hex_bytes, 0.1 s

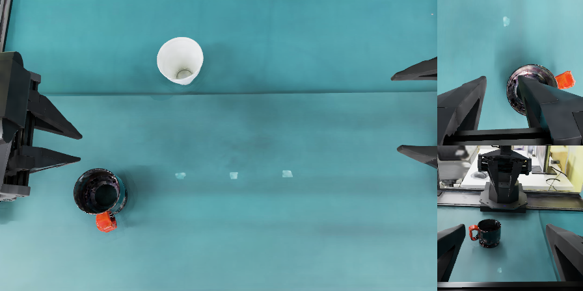R 182 370 135, -100 -1 2, 2 -5 100, 68. L -199 499 136, 63 78 -1, 5 -5 -100, 26. Camera 679, -1 96 26, 100 1 0

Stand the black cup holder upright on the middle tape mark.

8008008008008008000007C87FE84380B71D8039F6
